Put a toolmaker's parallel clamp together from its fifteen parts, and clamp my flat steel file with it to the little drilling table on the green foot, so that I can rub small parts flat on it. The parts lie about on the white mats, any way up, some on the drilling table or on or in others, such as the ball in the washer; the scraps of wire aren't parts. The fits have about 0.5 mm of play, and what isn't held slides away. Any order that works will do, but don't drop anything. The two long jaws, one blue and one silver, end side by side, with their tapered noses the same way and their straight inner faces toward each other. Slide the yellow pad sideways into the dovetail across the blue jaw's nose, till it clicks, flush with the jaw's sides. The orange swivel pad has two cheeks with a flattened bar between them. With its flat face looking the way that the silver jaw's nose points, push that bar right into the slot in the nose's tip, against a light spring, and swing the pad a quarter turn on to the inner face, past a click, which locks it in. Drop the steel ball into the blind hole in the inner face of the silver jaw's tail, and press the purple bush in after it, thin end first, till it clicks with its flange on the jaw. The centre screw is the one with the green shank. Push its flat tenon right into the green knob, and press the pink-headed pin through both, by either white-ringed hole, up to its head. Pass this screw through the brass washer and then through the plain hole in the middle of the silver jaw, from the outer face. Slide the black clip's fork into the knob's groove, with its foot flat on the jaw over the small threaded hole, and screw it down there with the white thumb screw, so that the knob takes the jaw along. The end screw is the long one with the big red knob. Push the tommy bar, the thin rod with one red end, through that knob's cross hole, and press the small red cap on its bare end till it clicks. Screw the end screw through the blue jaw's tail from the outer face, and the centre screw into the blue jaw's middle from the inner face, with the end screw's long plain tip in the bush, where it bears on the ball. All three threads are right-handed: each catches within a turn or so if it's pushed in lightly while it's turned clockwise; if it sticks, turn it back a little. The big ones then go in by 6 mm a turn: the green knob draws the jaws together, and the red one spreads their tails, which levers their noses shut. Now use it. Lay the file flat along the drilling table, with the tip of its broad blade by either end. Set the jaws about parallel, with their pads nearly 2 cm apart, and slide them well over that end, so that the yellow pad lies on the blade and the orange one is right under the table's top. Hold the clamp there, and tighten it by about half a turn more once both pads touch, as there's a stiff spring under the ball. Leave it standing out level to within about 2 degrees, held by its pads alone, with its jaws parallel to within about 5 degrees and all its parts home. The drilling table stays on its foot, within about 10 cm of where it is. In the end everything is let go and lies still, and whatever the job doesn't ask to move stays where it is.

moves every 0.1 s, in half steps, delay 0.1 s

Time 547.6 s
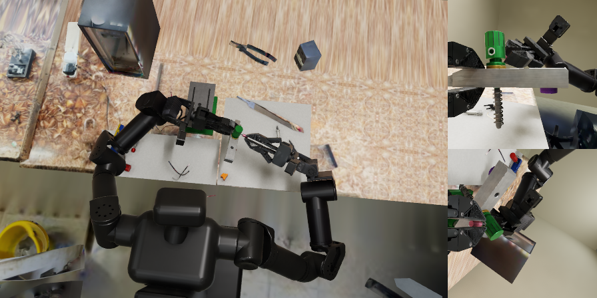C574 R519800348412505547538448576009e580822236 L512811358595520474476596484026e391819330

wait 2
R498502502
R495500503
R493500505
R493500503
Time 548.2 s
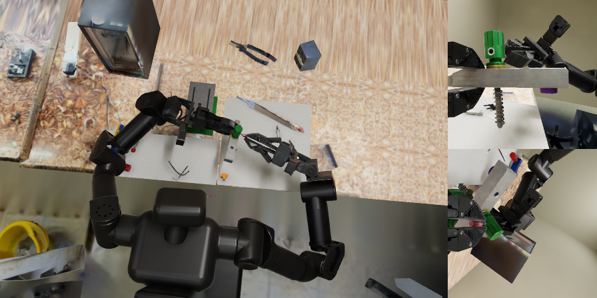C574 R519800349412505548538448576009e580822236 L512811358595520474476596484026e391819330

R491500502
R489500502
R500500500
R500500500 L503500497
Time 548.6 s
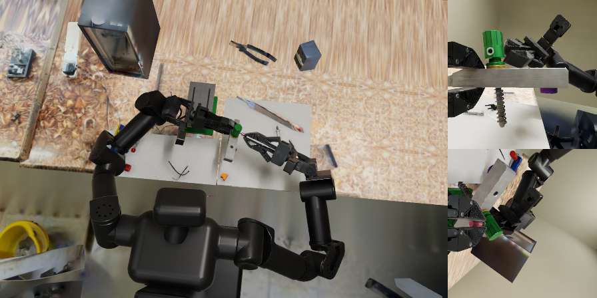C574 R519800349412505548539448576009e580822237 L512811359595520475476596484026e391819330

L503500497
L503500497
L503500497
R498500502 L503502497
R494500501 L503502497
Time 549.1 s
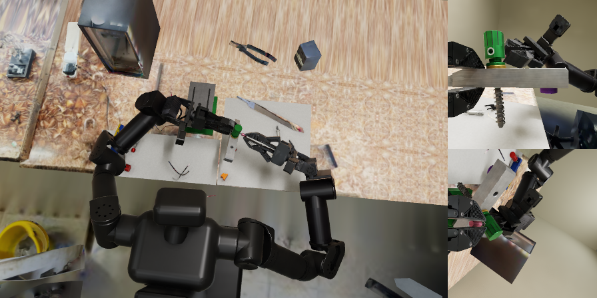C574 R518800349412505547538448576009e580822237 L512811359595519474476596484026e391819330

R492500498 L503500497
R494500499487498505492 L503500497
R494500499475494509492 L503500497
R494500499471492510492 L503500495
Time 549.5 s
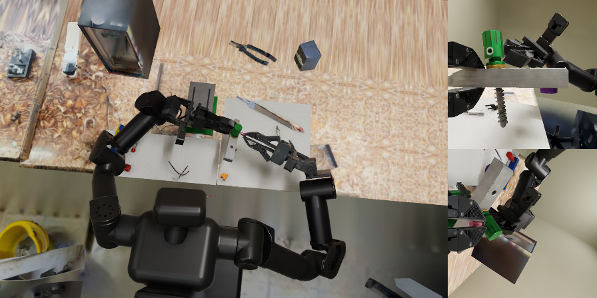C574 R518800350412505547540454580009e581821238 L512811359595520475476596484026e391819330

R497500497469492509492 L503500495
R497500497496498499492 L503500495
R497500495523502491492 L505500495
R497500495529506490492 L505500495
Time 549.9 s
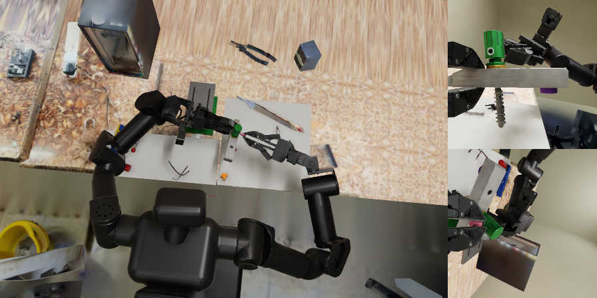C574 R518800350410508544538462584009e583817239 L512811359595520474476596484026e391819330

R497502497529506490492 L503500497
R497502497531506491492
R498502498530506493492
R498502498528506492492
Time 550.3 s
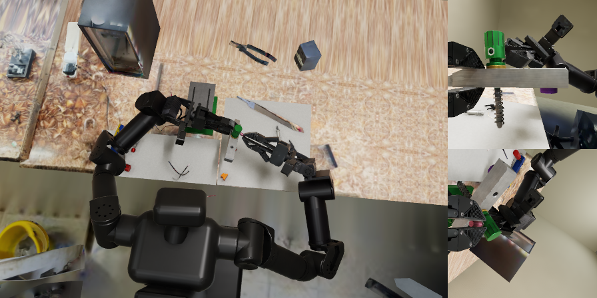C574 R517800349413504549538441572009e579823237 L512811359595519474476596484026e391819330

R500502500529506490492
R502500500504502499492
R502500500477496509492
R500500500469494509492
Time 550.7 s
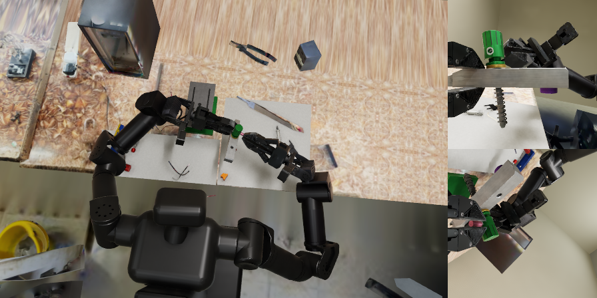C574 R518800349414502551538435565009e577826236 L512811358595520474476596484026e391819330

R500500500471494510492e517480506
R498502498483496504492e507492506
hold
hold
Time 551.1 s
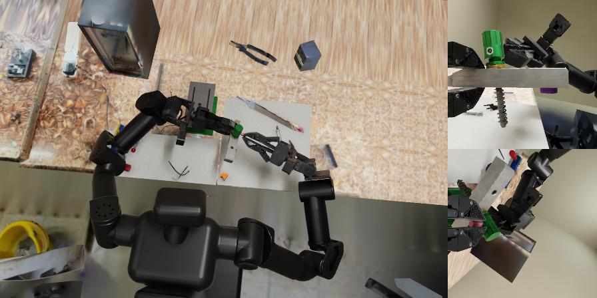C574 R518800349413505548539448576009e579823237 L512811358595520474476596484026e391819330

hold
hold
R498500500
R496500501
R496500501
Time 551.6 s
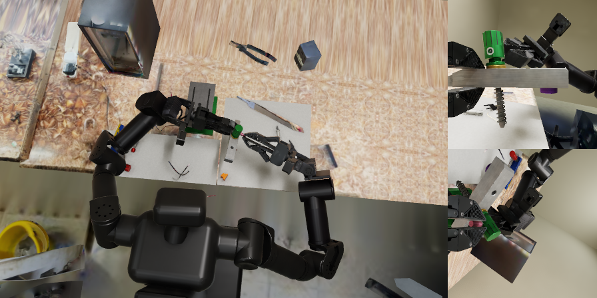C574 R518800349412505548539448576009e579823237 L512811358595520474476596484026e391819330

R494500501
R494500501
R500500500
hold
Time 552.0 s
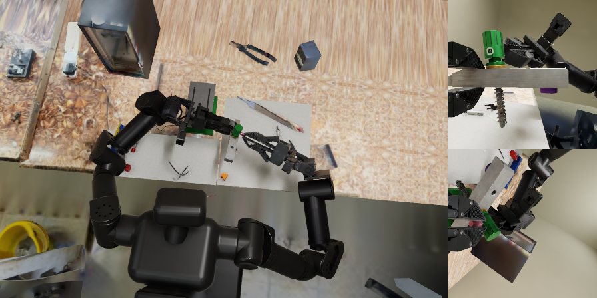C574 R517799350413505548539448576009e579823237 L512811359595520474476596484026e391819330

R502500498
R502500500
hold
hold
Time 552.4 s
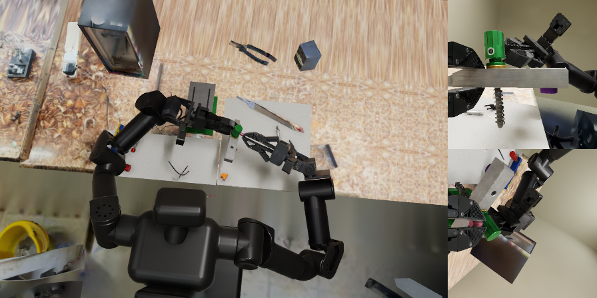C574 R517799349412505548538448576009e579823237 L512811358595520474476596484026e391819330

hold
hold
hold
hold
hold
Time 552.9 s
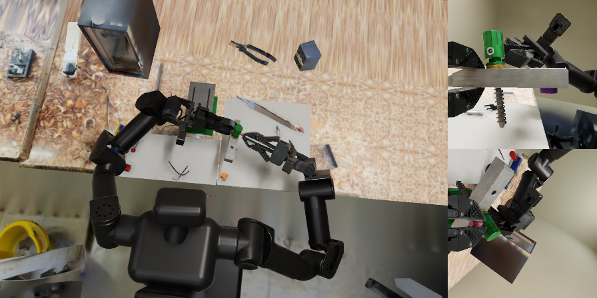C574 R517799349412505548538448576009e580823238 L512811358595520474476596484026e391819330

R498498500
R498496502
R498496502488498506492
R498498502475496511492
R498498500496500501492
R497498497523504489492
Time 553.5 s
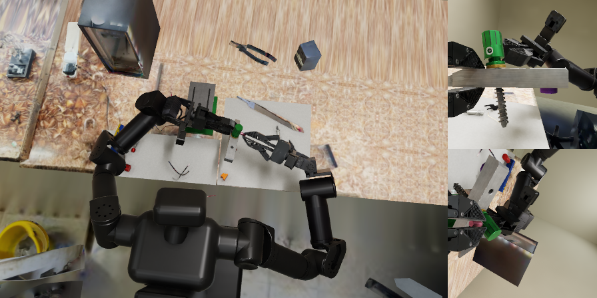C574 R518799350412506546539456581009e581821238 L512811359595520474476596484026e391819330

R497498497529506488492
R497500497529504490492
R498498498504500501492
R500498500479496512492
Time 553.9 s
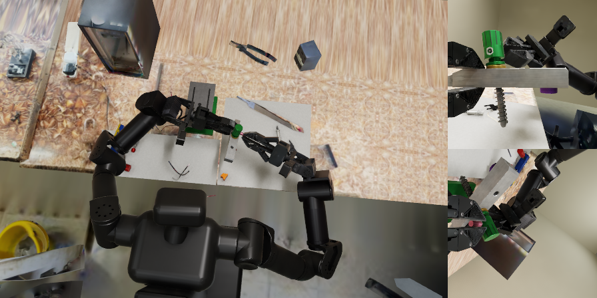C574 R517799350413505550538441571009e579824237 L512811358595520474476596484026e391819330

R498498500485498505492
hold
hold
hold
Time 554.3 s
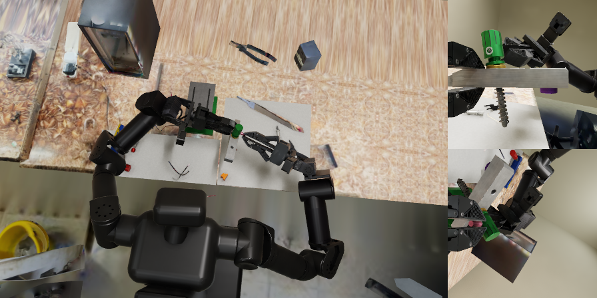C574 R517799350413506548539448576009e580823237 L512811358595519474476596484026e391819330

hold
R498498498500500500514
R498498498500500500512
R498498498502498500510
L497504503
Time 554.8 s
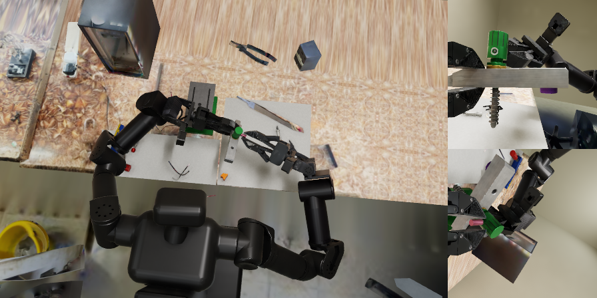C574 R517799350413506548539448576018e580823237 L513811358595519474476596484026e392819330

L497504503
L499504504
L499504504
L499504504
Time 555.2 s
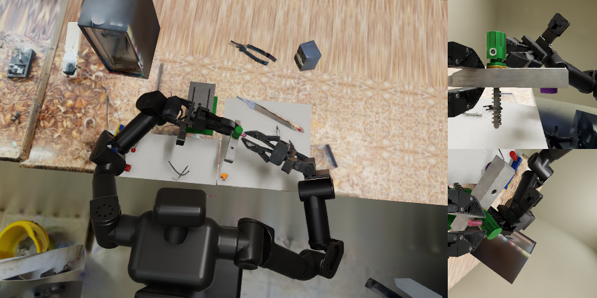C574 R517799350412505548538448576019e580823238 L513811358595519474476596484026e392819330

L499504504
L499504504
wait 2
R512500494
R523500491498502500500
R529502490
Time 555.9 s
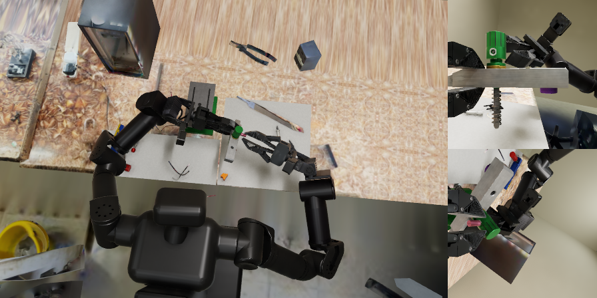C574 R518799349412506548538447576019e579823237 L513811358595519474476596484026e392819330

R527504488
R527504488
R527502488
R527502488
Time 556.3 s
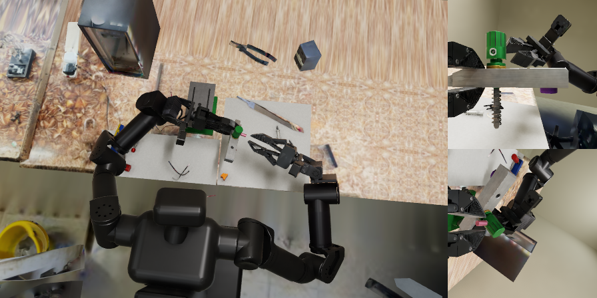C574 R524799346413506548538448576019e579823234 L513811358595519474476596484026e392819330

R525504489
R524512495494506501532
R523518499489508502532
R521520499489508502524
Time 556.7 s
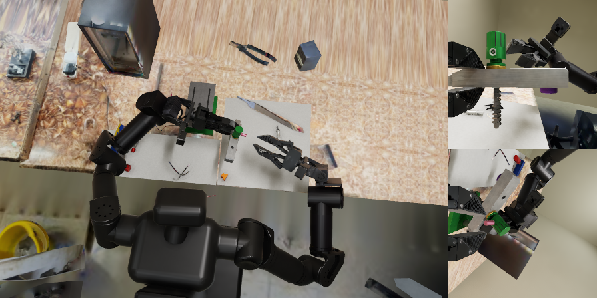C574 R529800345414507550540450577035e578823232 L513811358595519474476596484026e392819330

R521522499490508500508
R521524499490510500500
R521524499490510500500
R513516499494506501500
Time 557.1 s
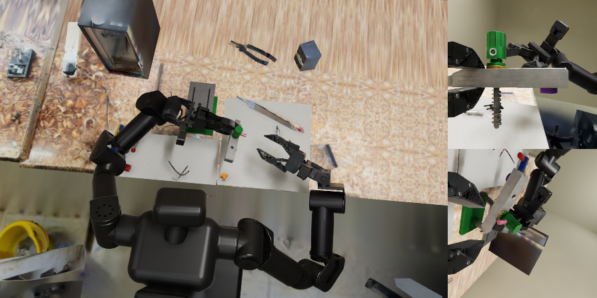C574 R533805345417511555545455577050e577823228 L513811358595519474476596484026e392819330

R513514499494506501500
R518520500492508500500
R520524501490508500500
R520524501490508500500
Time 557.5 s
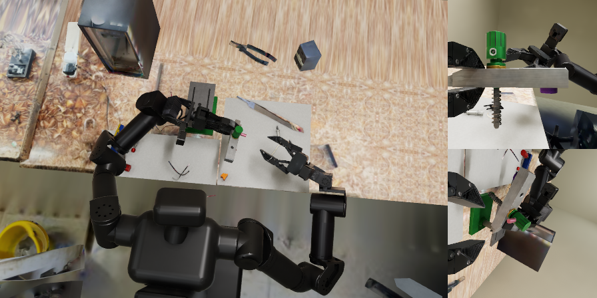C574 R537808345420514558549459577050e576822226 L513811358595519474476596484026e392819330

R522522501490508500500
R522522501490510500500
R516518502492508500500
R515518499492506500500
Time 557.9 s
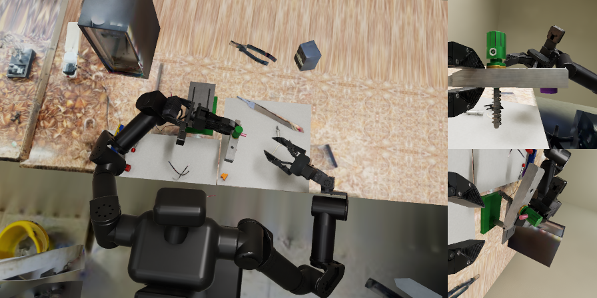C574 R541812345423518561553464577050e575822223 L513811358595519474476596484026e392819330

R516520500492508500500
R520522501490508500500
R520524501490508500500
R520524501490508500500
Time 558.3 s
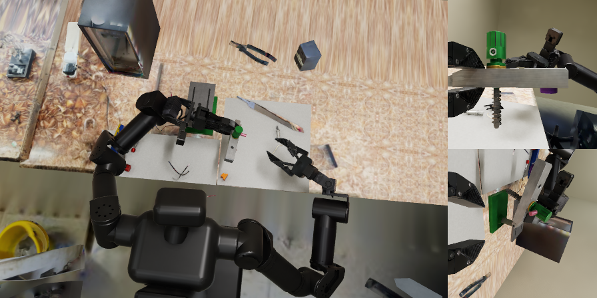C574 R545816345426522564557469576050e575821221 L513811358595519474476596484026e392819330

R522524501490510500500
R518518500492508498500
R516518500492506498500
R516520500492508500500
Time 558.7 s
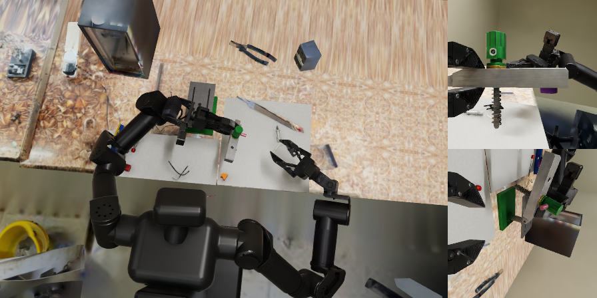C574 R549820345430526566561473575050e575820220 L513811358595519474476596484026e392819330

R520524501490508500500
R520524501490508500500
R522524501490508500500
R522524501490510500500
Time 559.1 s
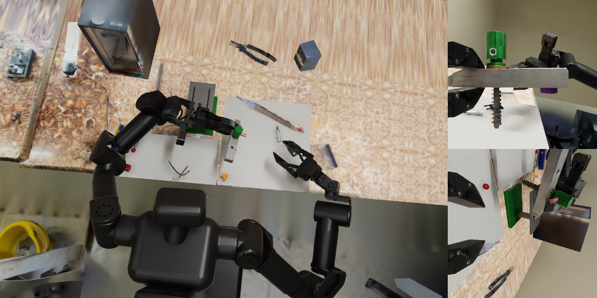C574 R553824345434530568565478573050e575819219 L513811358595519474476596484026e392819330

R516518502492508498500
R515518499492506498500
R518520500492506500500
R520522501490508500500
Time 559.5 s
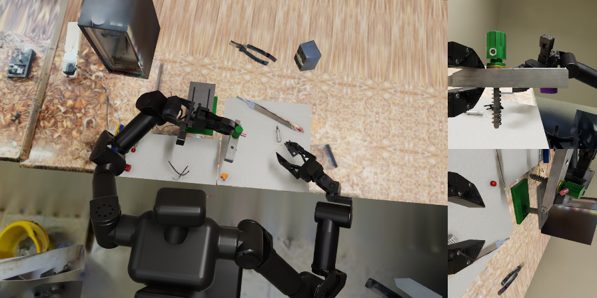C574 R556828345437534570569482570050e575818218 L513811358595519474476596484026e392819330

R522524501490510500500
R520522501490508498500
R518524500490508498500
R516518502492506498500
